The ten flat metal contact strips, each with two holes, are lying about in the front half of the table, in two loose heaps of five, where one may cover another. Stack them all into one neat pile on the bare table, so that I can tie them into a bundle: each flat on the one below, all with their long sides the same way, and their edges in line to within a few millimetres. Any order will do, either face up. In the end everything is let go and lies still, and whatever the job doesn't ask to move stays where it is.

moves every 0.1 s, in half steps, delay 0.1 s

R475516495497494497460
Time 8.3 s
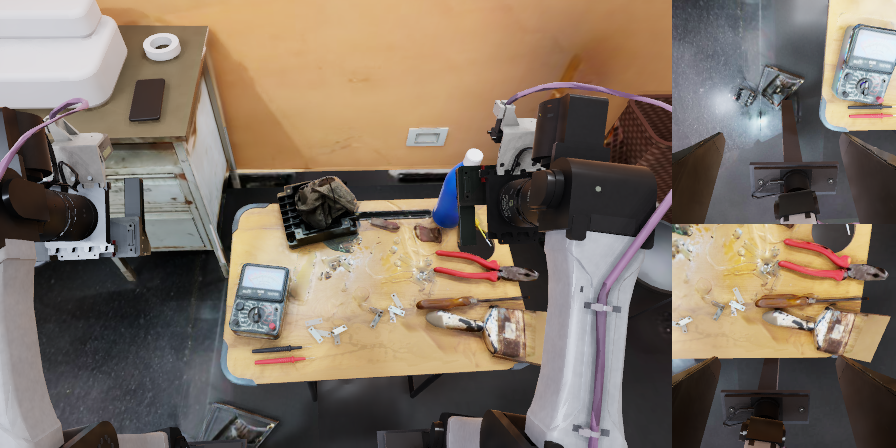C561 R558636322497586551600502503087 L423638321500590544600498505087

R452534488494490495460
R434542483494486494460
R453520483500492494468
R455518483500496494476
R449524485500494494492
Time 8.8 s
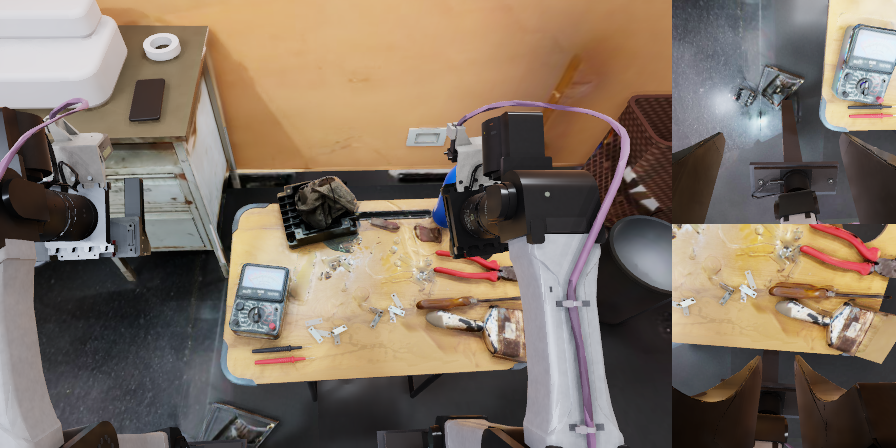C561 R548645320494590543599500514020 L423638321500590544600498505087

R436534483498492492500
R456522487500496494500
R456524487500498494500
R452526488502496493500
R438536484500492494500
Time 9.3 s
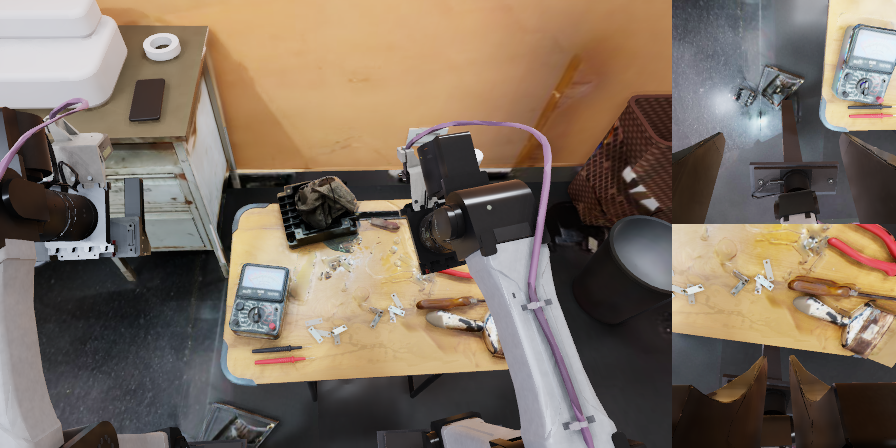C561 R538652317495592538597496522016 L423638321500590544600498505087

R457524489
R457526489501498496500
R451530490498496494500
R439542486496492493500
R454534494496496495500
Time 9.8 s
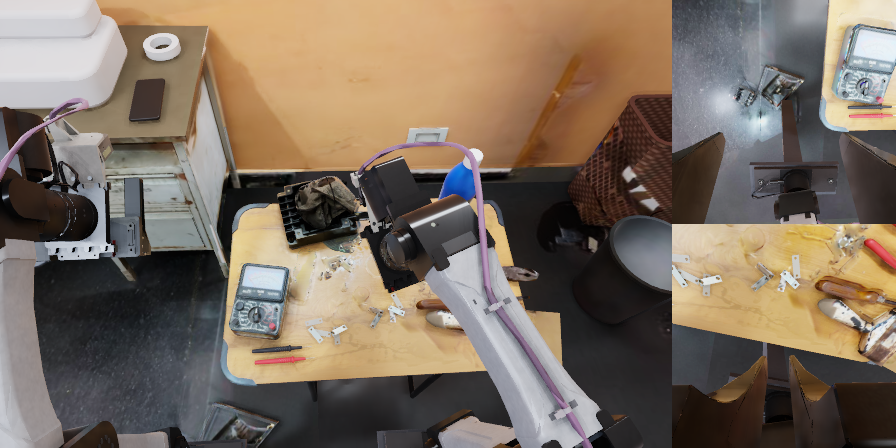C561 R525661313495594534594493533016 L423638321500590544600498505087

R454540494496496495500
R448542494496494495500
R438552488494490494500
R453542492496494493500
R454542494496496493500
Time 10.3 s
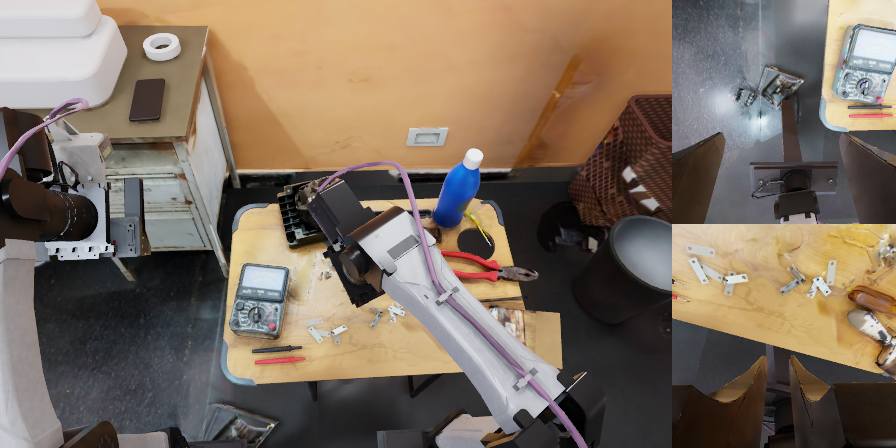C561 R514670311496596528590491543016 L423638321500590544600498505087

R450544493496494493500
R440556490494490494500
R455546491496494495500
R458546492496494495500
R453550492496492495500
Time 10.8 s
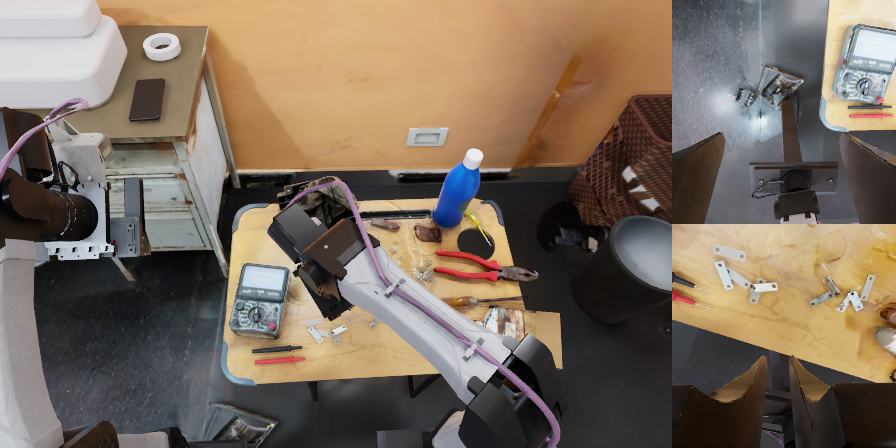C561 R504680309499597523586489550016 L423638321500590544600498505087

R444564488493488492500
R459550490493492492500
R468550493494494494500
R474546498497494497500
R473550496497492497500
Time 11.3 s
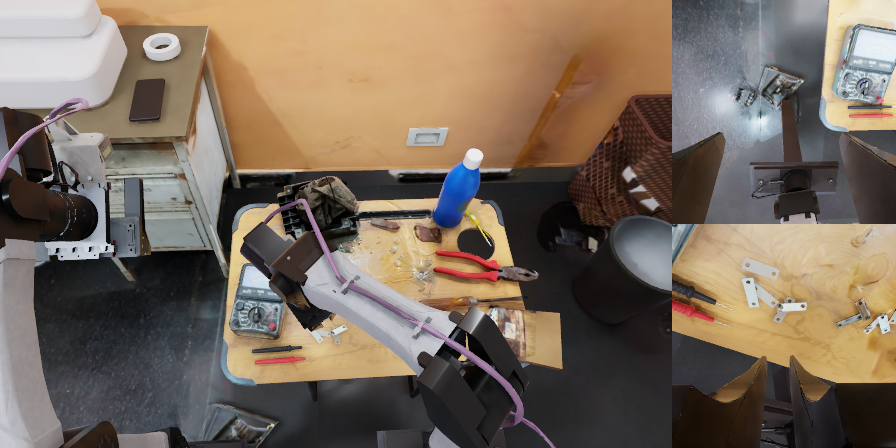C561 R496690307502598518581488557016 L423638321500590544600498505087

R479546492494492495500
R481538491495492497500
R483530493497492499500
R486522494497494499500
R488520495
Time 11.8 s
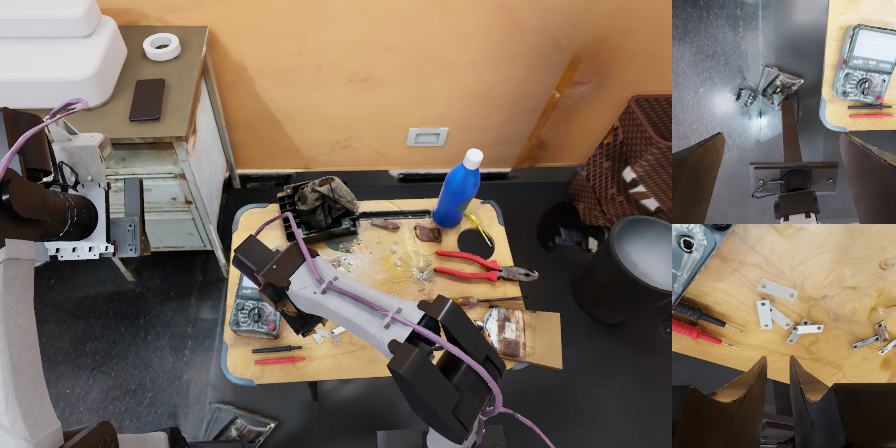C561 R494698306504599516578487561016 L423638321500590544600498505087

R491522497
R491522497
R492520496
R492518496
R492516496
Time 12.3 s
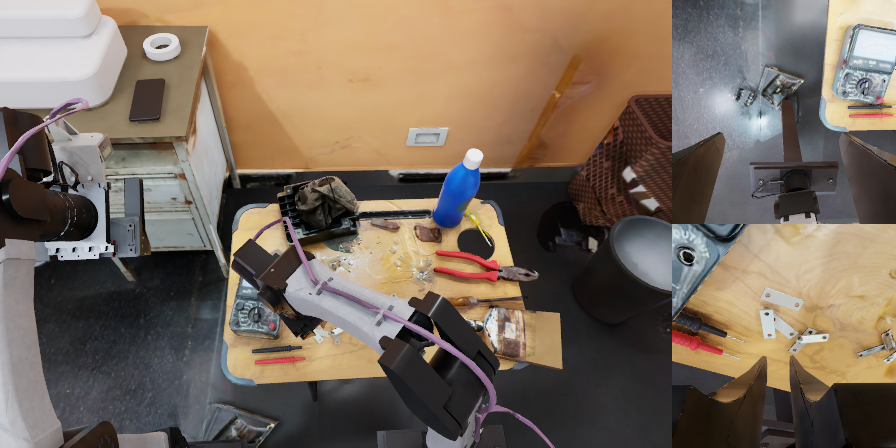C561 R493701306504599516578487561016 L423638321500590544600498505087

R494512495
R492510496
R492506496
R492506496
R492506496
R492506496
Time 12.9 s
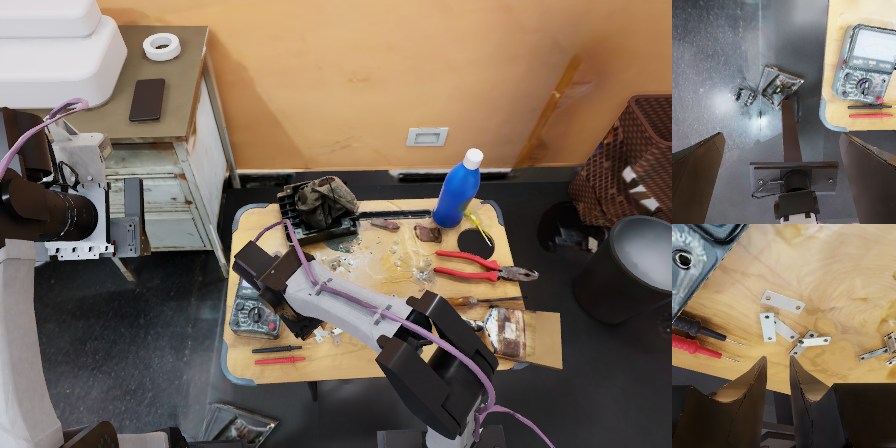C561 R493702306504599516578487561016 L423638321500590544600498505087

R493504498
R495504497
R496502499
hold
hold
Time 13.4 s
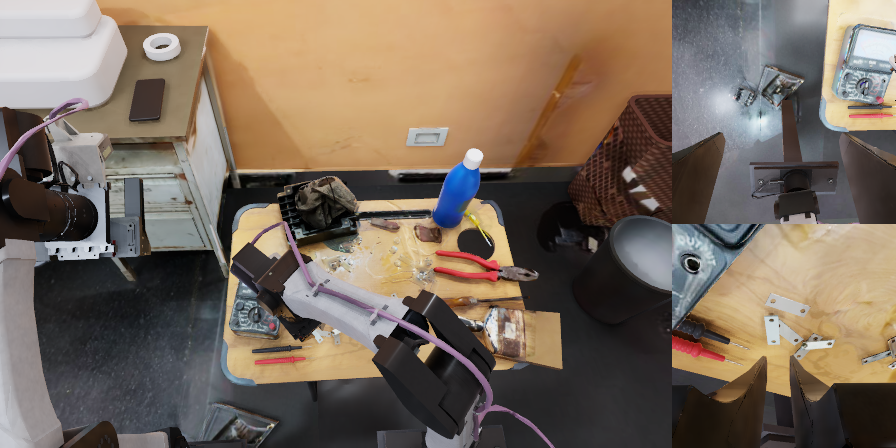C561 R493703306504599516577487562016 L423638321500590544600498505087

hold
R498510501
R498520501500498500500
R501524497
R505524496
R503520497497498499500
R502518499
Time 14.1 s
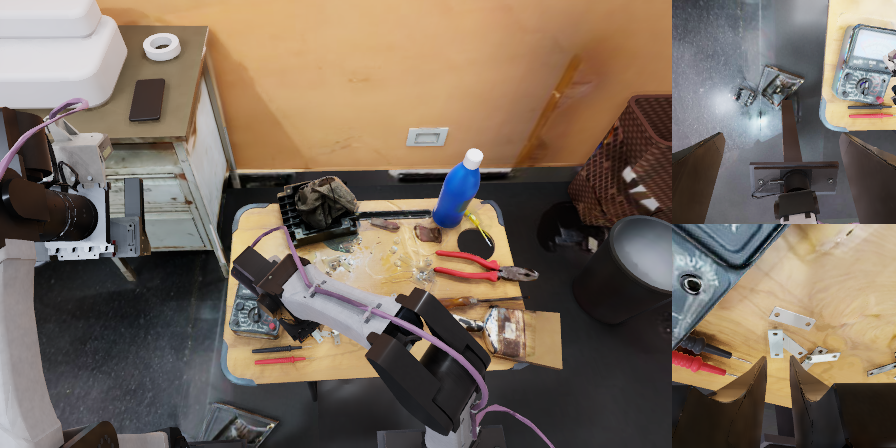C561 R492706306503599516577487562016 L423638321500590544600498505087

R501518497500498500500
R504516499
R506512498
R504508499
R504506499
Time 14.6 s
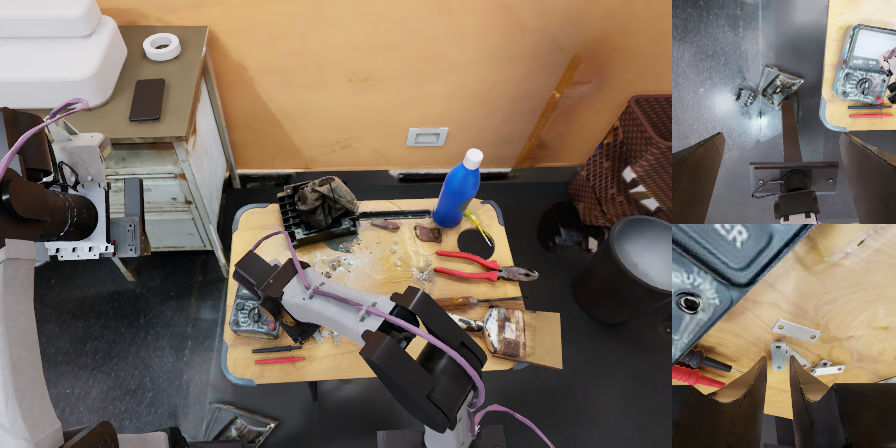C561 R492710306503599516576488563016 L423638321500590544600498505087

R504504499
R504502499
R504502499
R504502499
hold
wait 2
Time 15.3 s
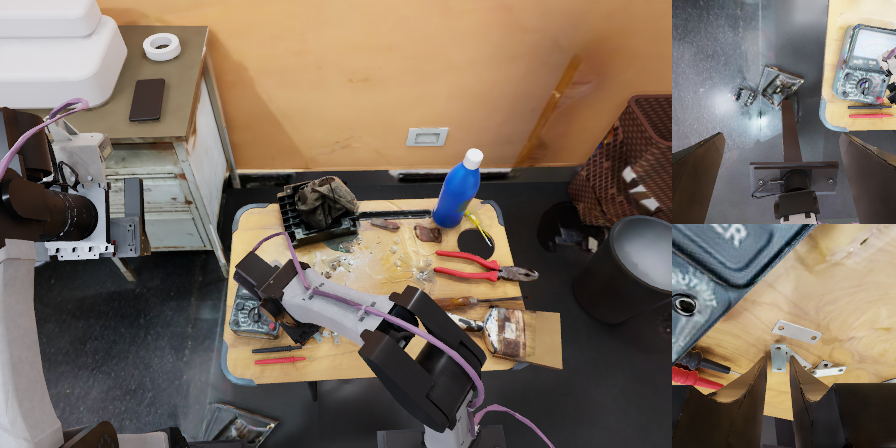C561 R492710306503599516576487563016 L423638321500590544600498505087

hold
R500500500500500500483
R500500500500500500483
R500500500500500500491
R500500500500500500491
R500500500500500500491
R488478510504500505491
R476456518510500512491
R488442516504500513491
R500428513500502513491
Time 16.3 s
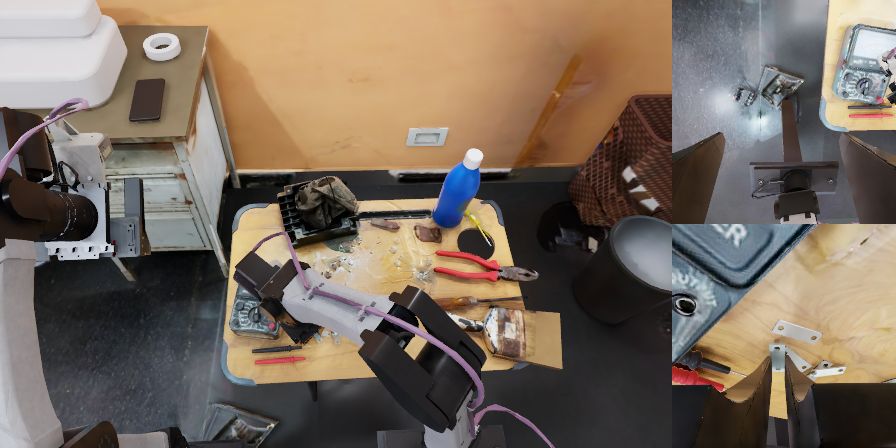C561 R492710306503599516576487563009 L423638321500590544600498505087

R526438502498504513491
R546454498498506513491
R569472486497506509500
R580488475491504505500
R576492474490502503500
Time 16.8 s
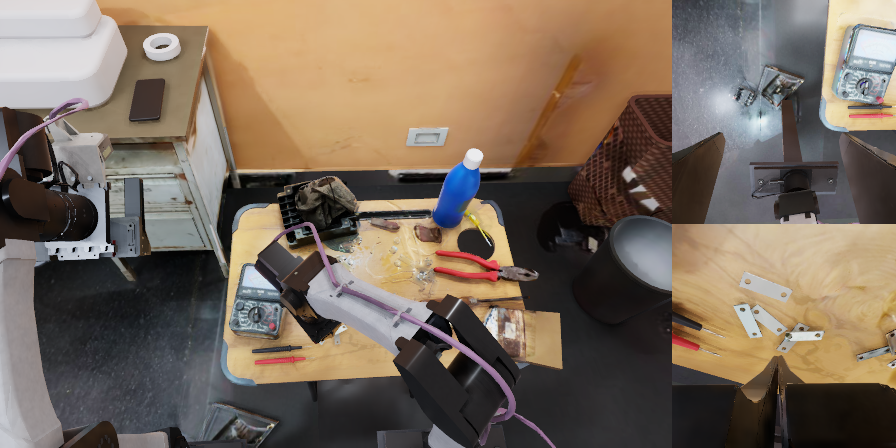C561 R501705304500599511579493561000 L423638321500590544600498505087

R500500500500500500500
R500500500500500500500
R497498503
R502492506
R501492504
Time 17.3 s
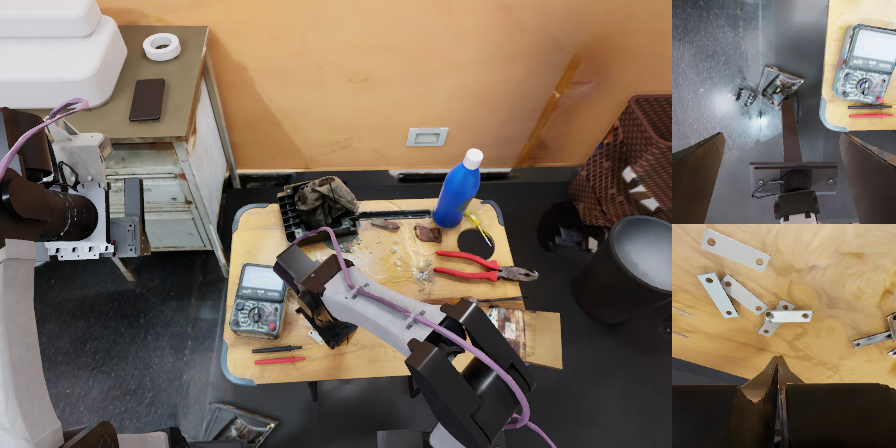C561 R506706302502600507579494562000 L423638321500590544600498505087

R492472515509502508500
R483452524514502512500
R479440526515518514500
R475428527516532516500
R478438522512578519540
R485454517507616523540
R488466516504646526528
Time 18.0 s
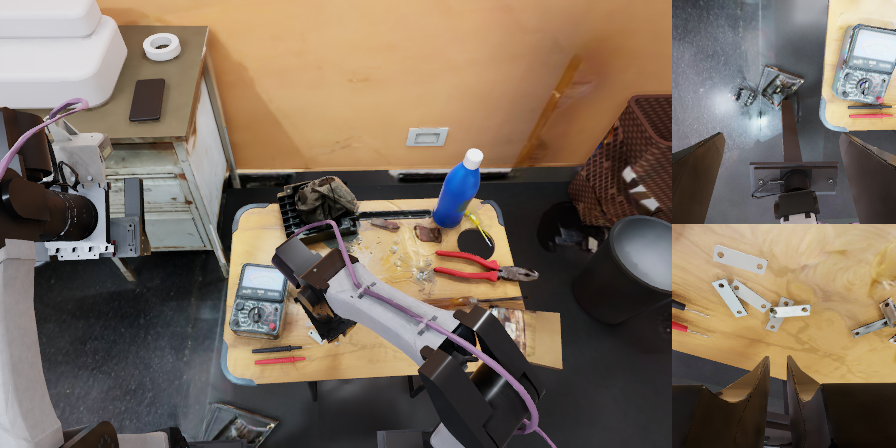C561 R504701303498599511589497546025 L423638321500590544600498505087

R489470512502658527500
R478478509500632521500
R466486511500604515500
R454492514501582510500
R449498518502570508500
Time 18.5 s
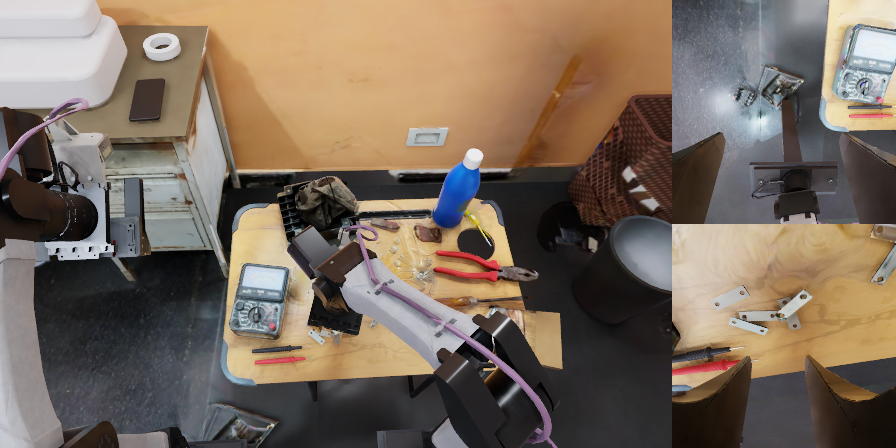C561 R500700305498599513595506470040 L423638321500590544600498505087

R448494521504564507500
R452486526509562508500
R469488522508546506500
R485496519509532501500
R497502516506518498500
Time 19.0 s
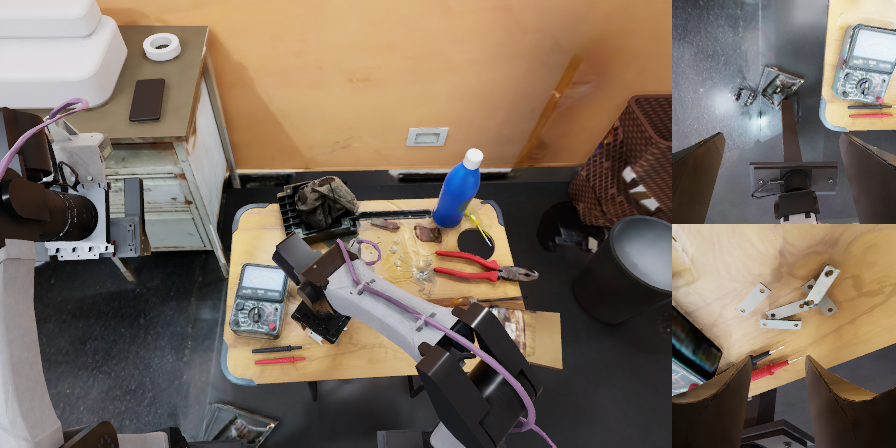C561 R492701305499599512580508441040 L423638321500590544600498505087

R501506510505512496500
R506508506505508496500
R509510503505506494500
R509512503503504495500
R506510506505504494500
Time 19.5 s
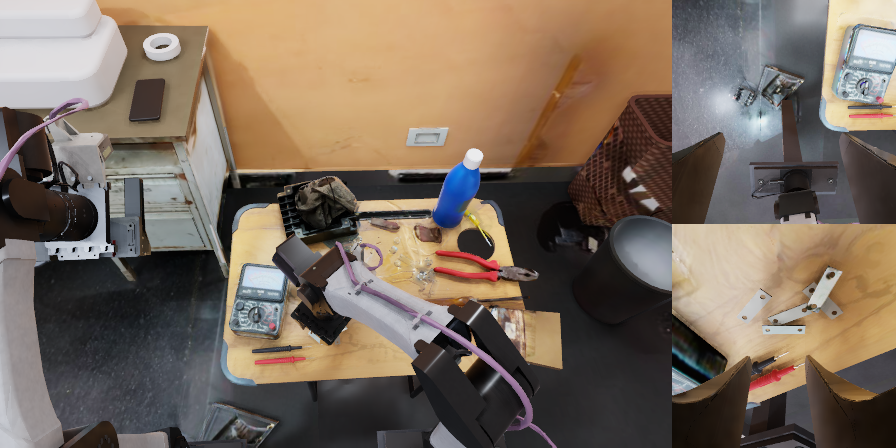C561 R492703305500599512577508437040 L423638321500590544600498505087

R506508506505504496500
R506504506505504494500
R506500505505504496500
R506498506505504496500
R506498506505504496500
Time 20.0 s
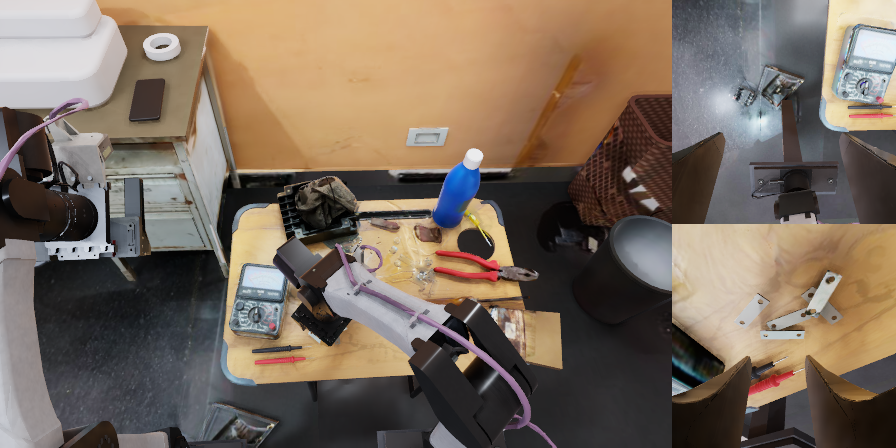C561 R492705305500599512577507437040 L423638321500590544600498505087

R504498507505504496500
R504498505505502496500
R503496503
R501496504
R501496502
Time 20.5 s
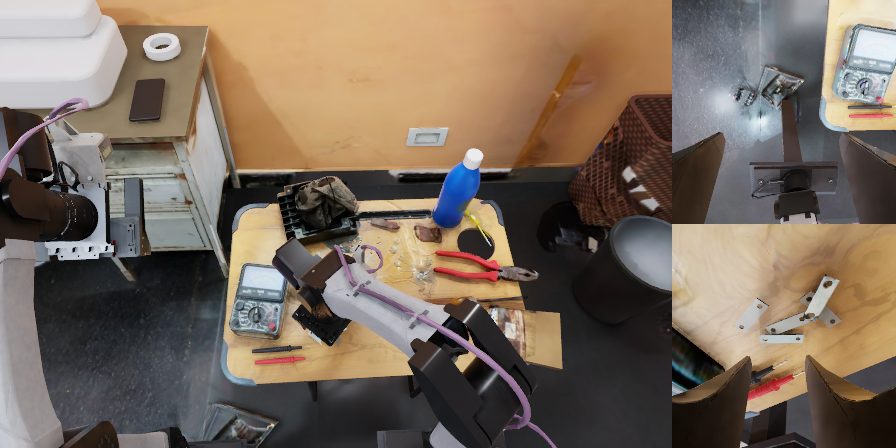C561 R493705306502599513577507436040 L423638321500590544600498505087

hold
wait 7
R500506500
R500514500
R500520500
R502522499
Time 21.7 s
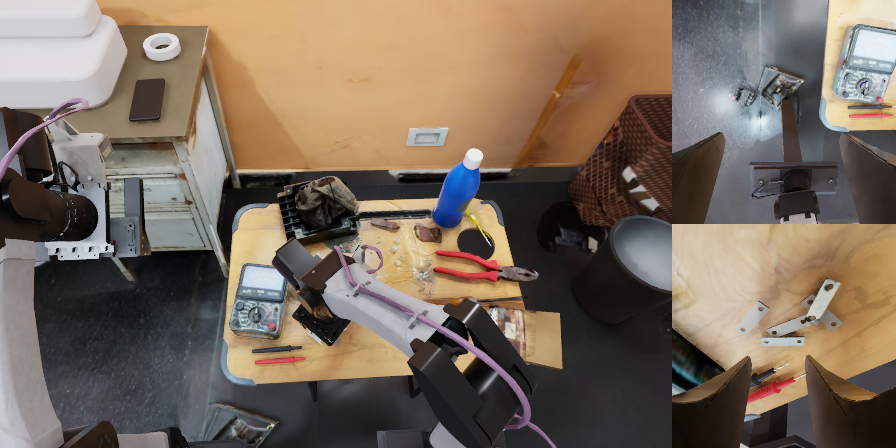C561 R492705306502599514577508436040 L423638321500590544600498505087

R503524497
R505528496
R505526496
R505524496
R503524497
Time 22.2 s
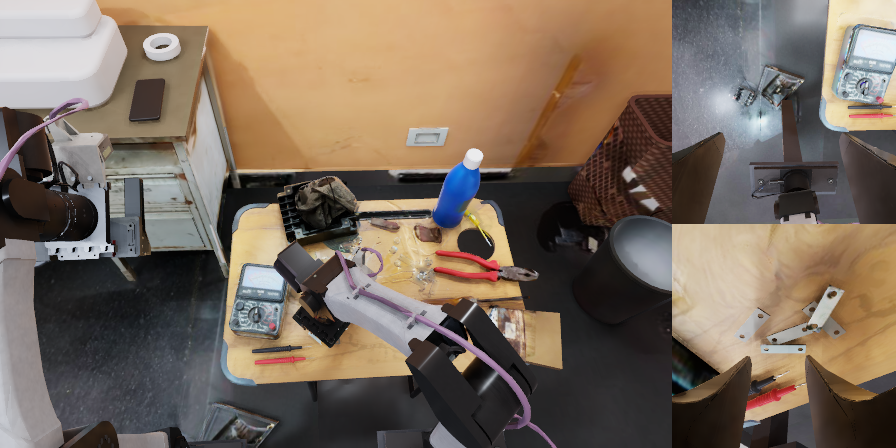C561 R492707306501599516577509436040 L423638321500590544600498505087

R505522496
R505520496495500497500
R505520496495500497500
R505520496495500497500
R505520496495500497500
R505516496
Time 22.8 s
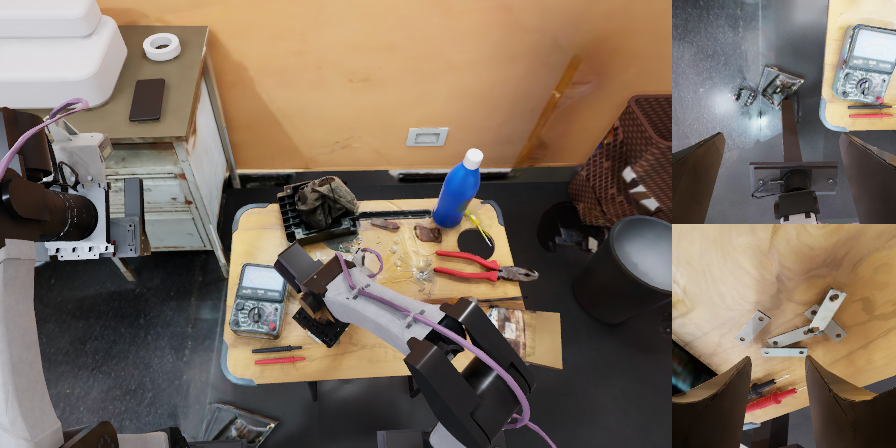C561 R492709306501599515577509436040 L423638321500590544600498505087

R504510499
R500504500
hold
hold
hold
hold
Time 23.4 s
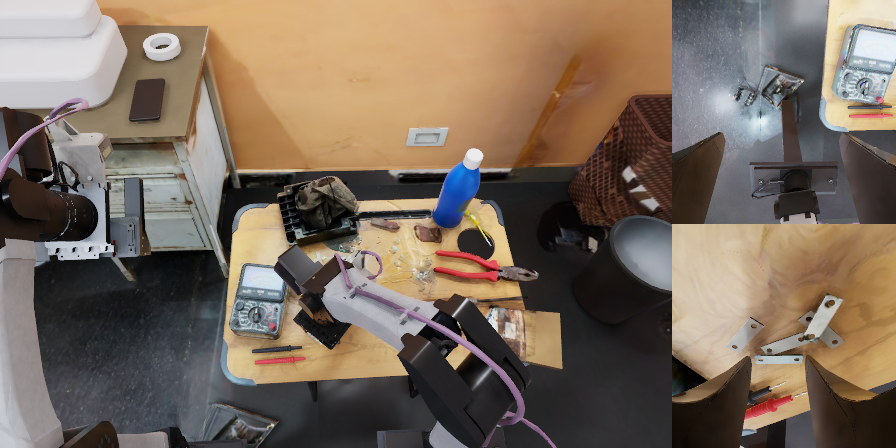C561 R493710306502599514577508436040 L423638321500590544600498505087

R499500498500500500483
R500500500500500500483
R500500500500500500489
R500500500500500500490
R500500500500500500490
R489478512506500505490
R479456521511500509490
R491438519507506510490
R503424516504514511490
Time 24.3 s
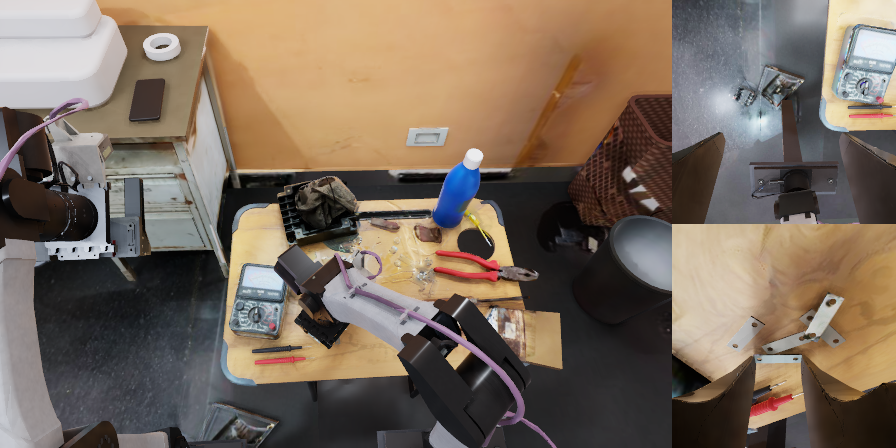C561 R492710306501599514577508436034 L423638321500590544600498505087

R529436505500518513490
R548456499499520511490
R563478486496518508490
R574494470490516503490
R572498469490514503490
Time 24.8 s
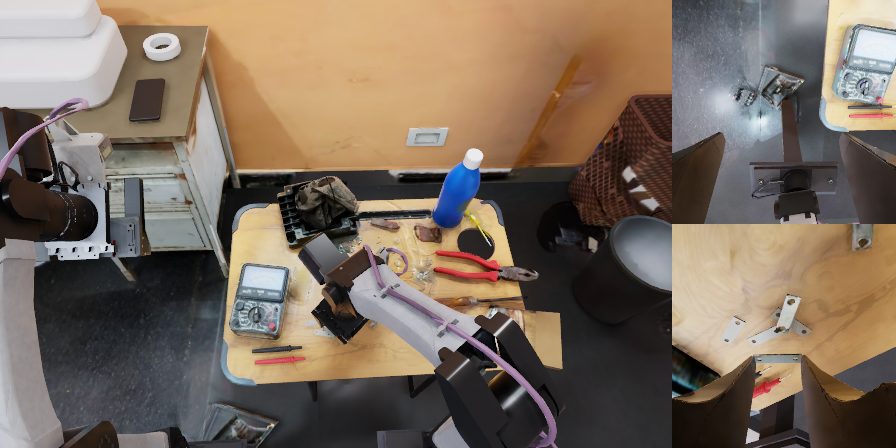C561 R501704306499599511569509428034 L423638321500590544600498505087

R559494475492512502490
R548490480493512504490
R539490485493512504490
R536488487495510506490
R522488489497506505490
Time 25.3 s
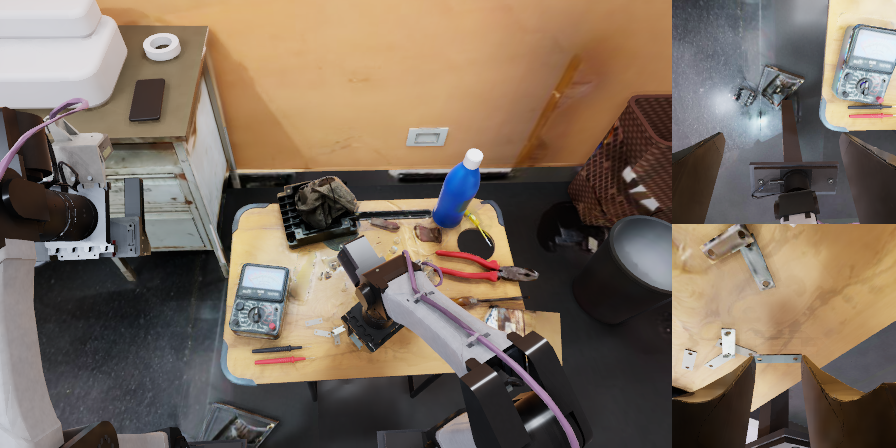C561 R513705302500600504560503420034 L423638321500590544600498505087

R512494490
R504502492498500501490
R503506495
R503508497497500499490
R503512497
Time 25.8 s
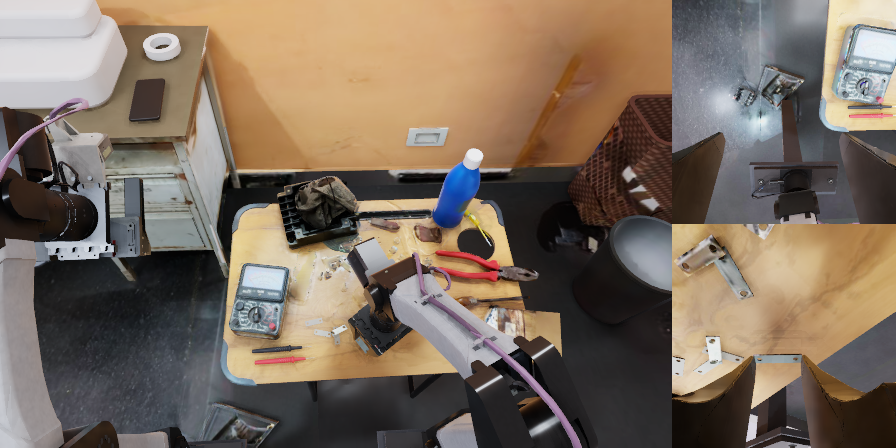C561 R515706300499600502559502419034 L423638321500590544600498505087

R501512497
R501510497
R502506499
hold
hold
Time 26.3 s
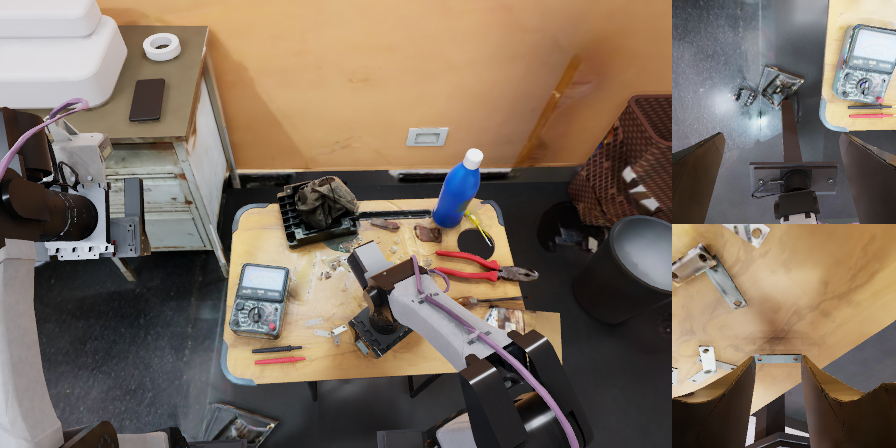C561 R516708300500600501559501419034 L423638321500590544600498505087

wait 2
R500506500500502500490
R500512500500504500490
R502512499
R501510497
R500508500
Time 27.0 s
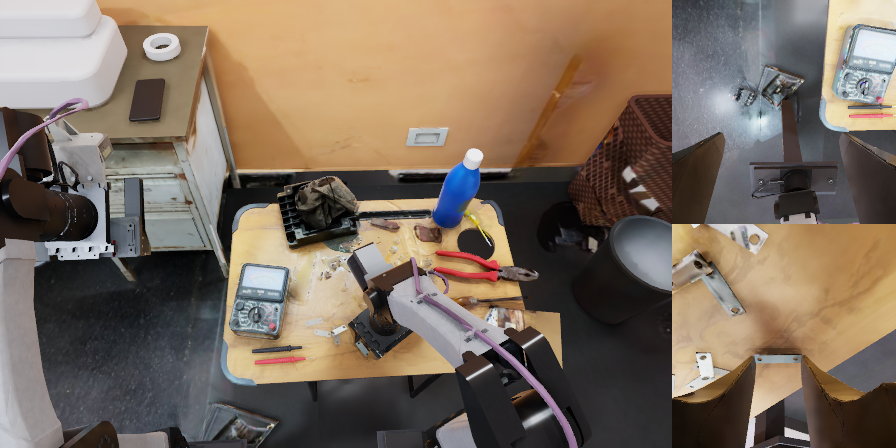C561 R516710299500600501559501419034 L423638321500590544600498505087

R500504500
hold
hold
hold
R501500502500504500516
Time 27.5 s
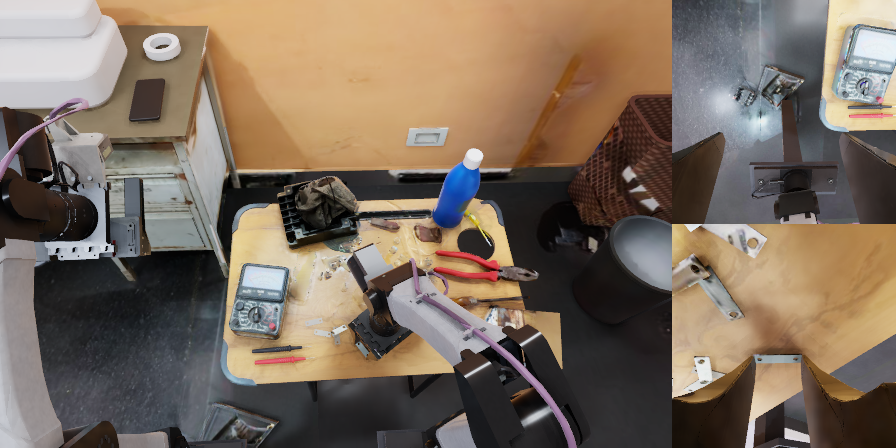C561 R516710299500600501559501419034 L423638321500590544600498505087

R501500502500504500516
R500500500500504500512
hold
hold
hold
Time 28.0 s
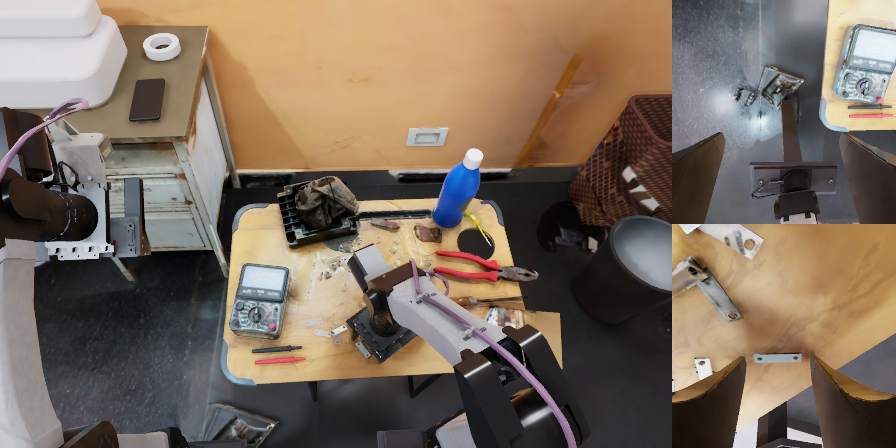C561 R516710299500600500558500418048 L423638321500590544600498505087

R492482515506500505500
R486464530513498508500
R482442531512504511500
R479422532509508516500
R458436547505510517468
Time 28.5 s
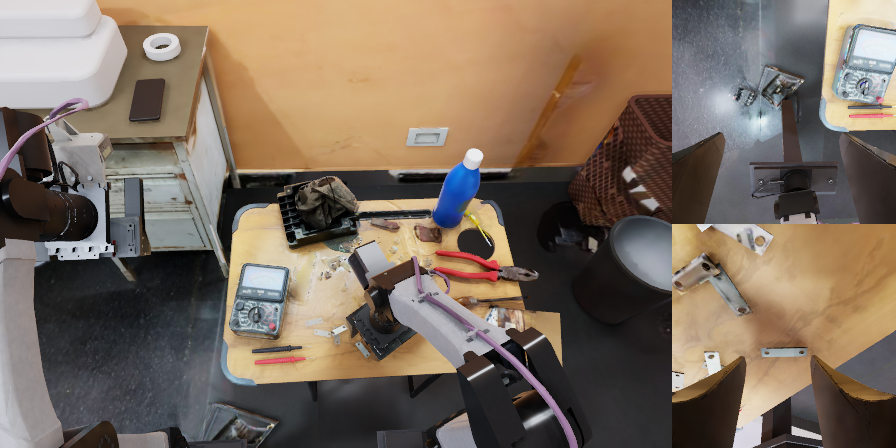C561 R515708301498600502556502417048 L423638321500590544600498505087

R443462558504512518468
R446482549500510515481
R452496534493510513500
R451494537496510514500
R453492536500508513500
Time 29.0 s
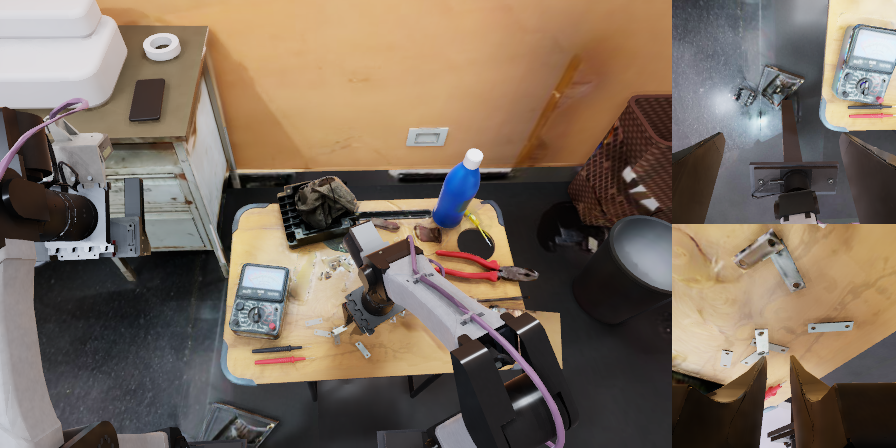C561 R509704308492600500549504413017 L423638321500590544600498505087

R468496518499504509500
R479500507
R486502502501498502500
R489506499
R494510494498498501500
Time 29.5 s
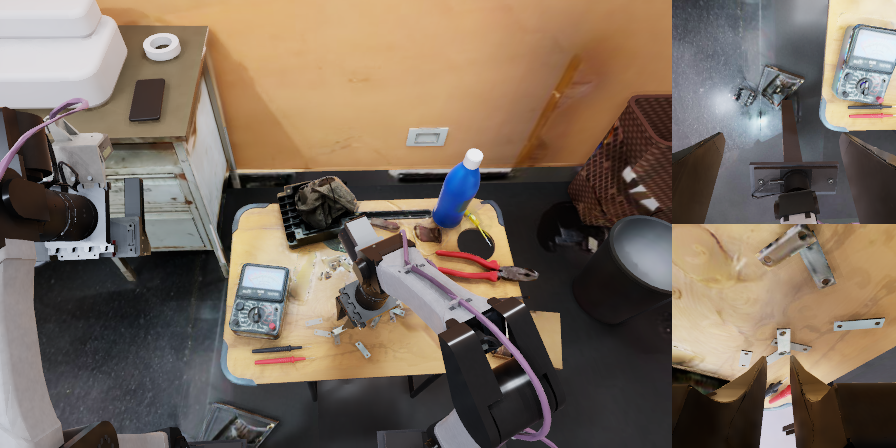C561 R506705311489599499545504411017 L423638321500590544600498505087

R496514489
R496516489
R495514491
R494508494
R494504494
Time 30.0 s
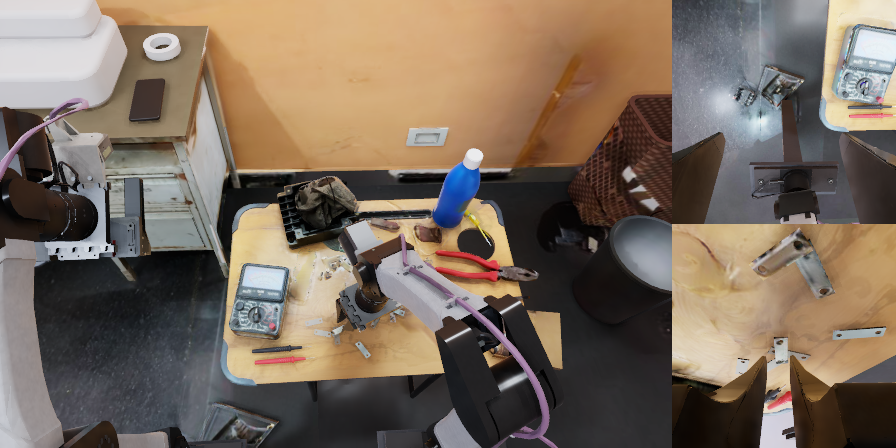C561 R506707310489599499545504411017 L423638321500590544600498505087

R494502495
R494502495
R494502495
R494502495
R495502497
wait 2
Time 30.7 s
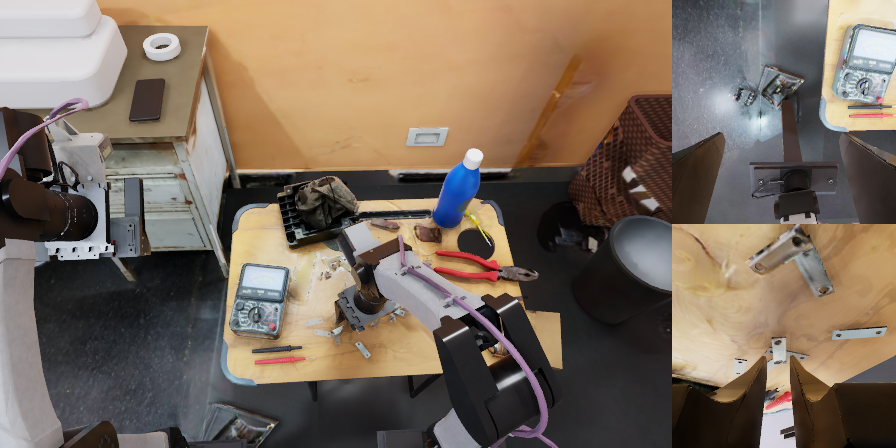C561 R505708310488599498546504411017 L423638321500590544600498505087

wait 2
R500506500
R500510500
R501516497
R501514497
R501510497
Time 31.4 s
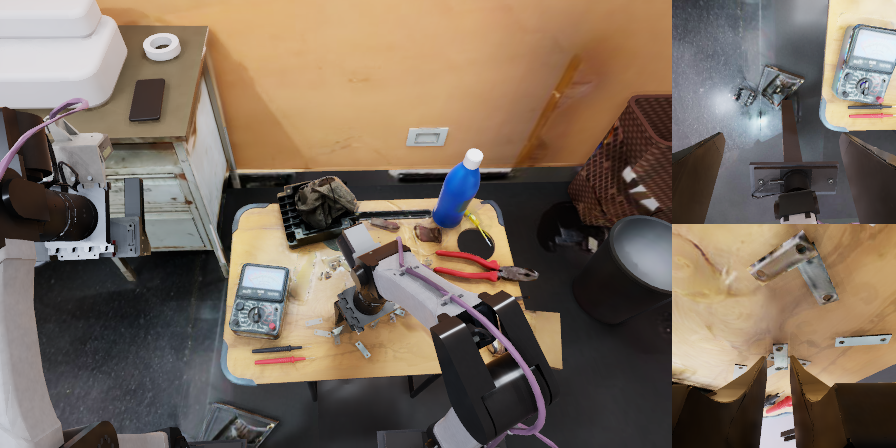C561 R505710310488599498546504411017 L423638321500590544600498505087

R501506497
hold
hold
hold
hold
R500500500497498499483
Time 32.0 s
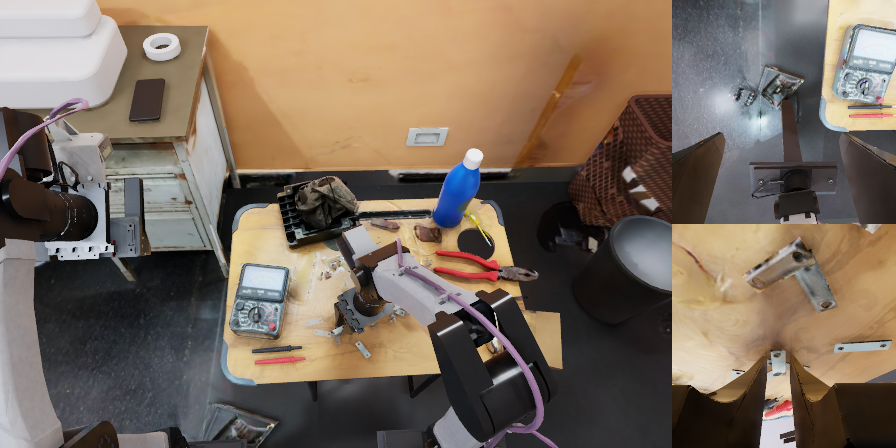C561 R505711310488599498546504411017 L423638321500590544600498505087

R500500500497498499483
R500500500499498498491
R501498504500500500491
R501498502499500498491
R493478517507500502491
R486456534514500506491
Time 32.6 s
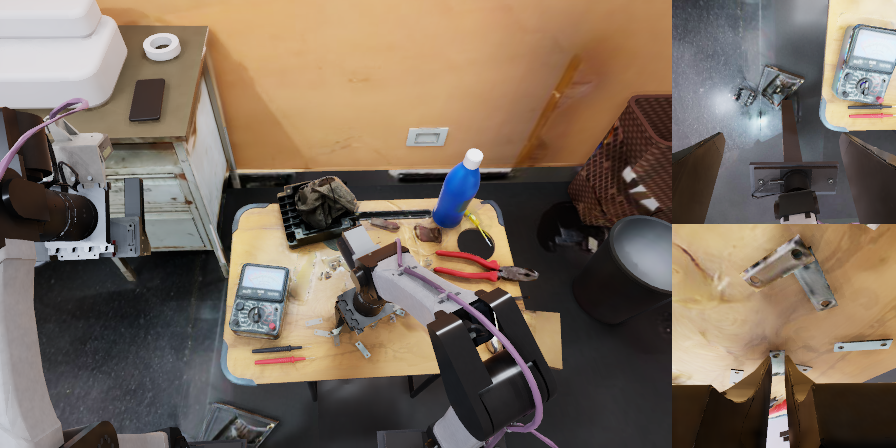C561 R505711309487599497546503411009 L423638321500590544600498505087

R492440528518486503491
R500428515516472497491
R503440510522428497491
R499456517530390501491
R503472516532362500491
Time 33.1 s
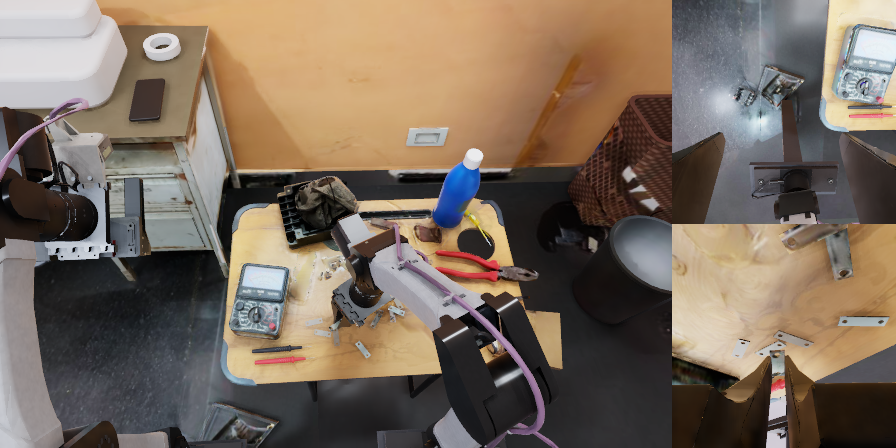C561 R504703311488599499563507422009 L423638321500590544600498505087

R507484508528348495491
R510494505525342494491
R511494507525338494491
R522496491520370491491
R530498476513402489491
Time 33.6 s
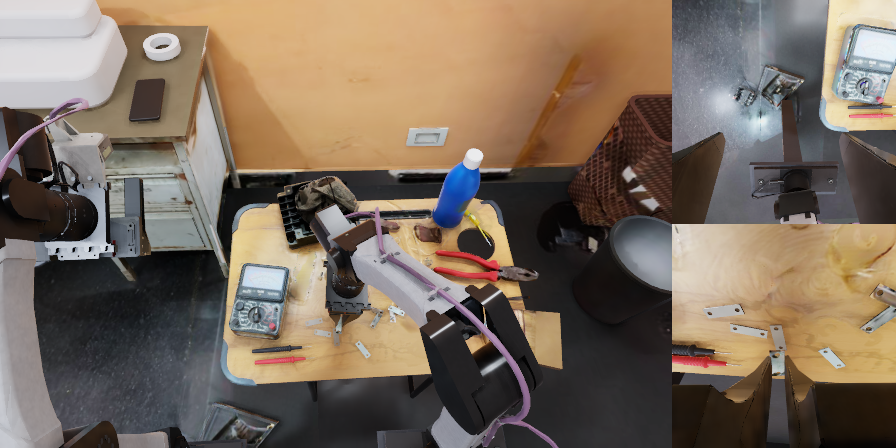C561 R504702310487599501599513505009 L423638321500590544600498505087

R543502463510430486491
R550502459508446487491
R543494470508462491491
R534488481510464493491
R531488480512462492491
